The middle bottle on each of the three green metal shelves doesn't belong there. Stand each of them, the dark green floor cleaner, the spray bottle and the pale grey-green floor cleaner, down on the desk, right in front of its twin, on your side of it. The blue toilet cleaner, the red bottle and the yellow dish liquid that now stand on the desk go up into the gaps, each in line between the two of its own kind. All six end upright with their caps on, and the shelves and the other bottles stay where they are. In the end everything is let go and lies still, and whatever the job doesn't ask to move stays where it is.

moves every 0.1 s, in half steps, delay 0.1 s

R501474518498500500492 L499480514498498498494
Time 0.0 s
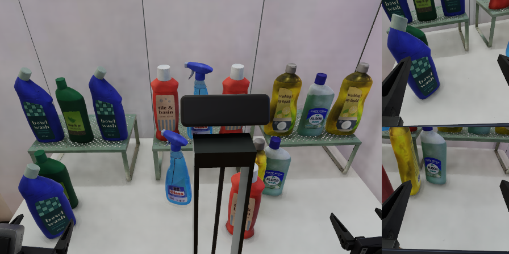C534 R586615342492505600600497508098 L425612336501503600599511499098

R500450536494502502492 L494462530494496496494
R496432558490502503484 L491444547490496493489
R501424572488504503488 L494436560491496491491
R502426584488504503483 L497436570491498491487
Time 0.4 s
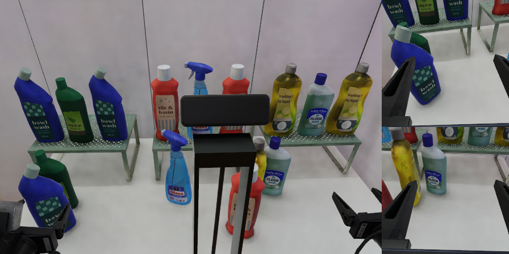C534 R586604350493507599600498507083 L425604342500507600600508500086

R496426590490502503488 L491442574488494493491
R495442580490500501487 L494454562490496493489
R493452570492500501492 L494462552494496496493
R498464556494502502500 L495470538
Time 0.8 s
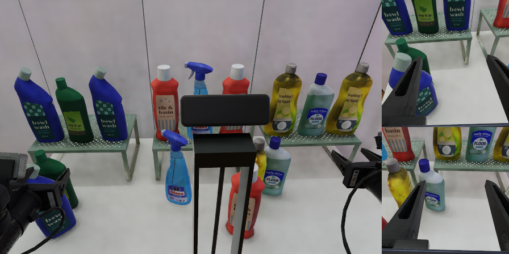C534 R585590366494513599600500506064 L424594355499514599600503501071

R498466556 L495468542498498496494
R502468560 L495466548496496494494
R507472567496502500500 L492466552
R511478571492502499500 L492470552498498502500
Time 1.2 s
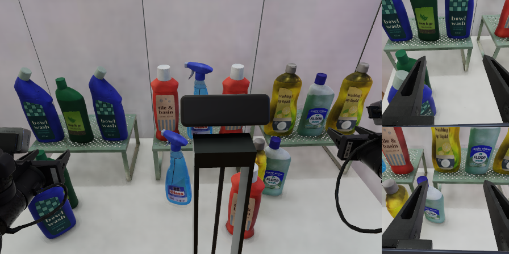C534 R585583377494514599600500506062 L423589363498516599600500502064

R513482573492502499500 L489480537497498510500
R519484571492504499500 L484488525497496514500
R519488571492502501500 L480502507495492516500
R519488571492502501500 L474514496493490520500
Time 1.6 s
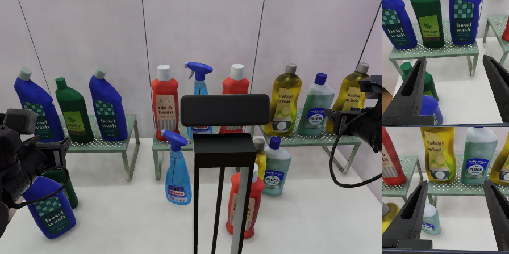C534 R588578390495518598600500505062 L422585370495518598600507504064

R521490572490502499500 L465528484488488523500
R521490572490502499500 L460538475484486523500
R521490572492502499500 L458544467485486521500
R521490572492502499500 L458542465485486521500
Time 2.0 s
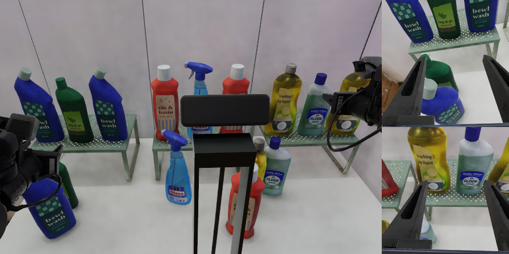C534 R592575404497523597600500503062 L416590367486523596597524509064

R523490572490502501500 L458544465483488521500
R521490572492500501500 L462544469483490521500
R515496545 L473528478489490511500
R513500539494500500500 L481522485491494507500
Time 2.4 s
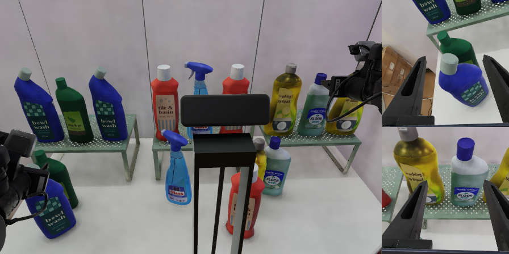C534 R596573417497528596600501503062 L408597362475530592591539512064

R513498541494500500500 L483520489493496512500
R513492545 L481522489491494509500
R508502529 L488514493496496506500
R504504522496500500500 L490508497498498504500
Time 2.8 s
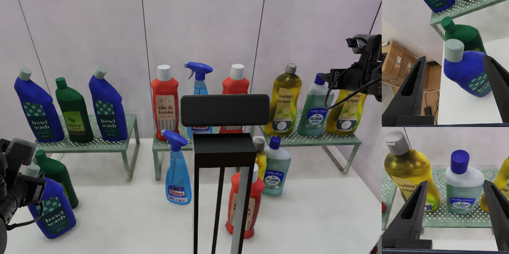C534 R598572424497530595600500503062 L406601360471533590589545511064

R504506522 L492508501498500504500
R504504522 L490506503
R505510518 L492506501498498504500
R503508516496500500500 L494506502
